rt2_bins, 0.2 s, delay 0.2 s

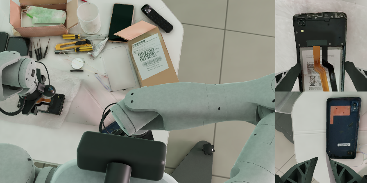R 208 0 105, 0 0 -100, 72 69 0, 19. L 288 334 22, 0 0 -100, -100 0 0, 72. Camera 3 -36 1105, 32 5 -95, 16 -99 0

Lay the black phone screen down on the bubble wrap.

0 128 128 128 128 128 128 193 128 128 128 128 128 129 68
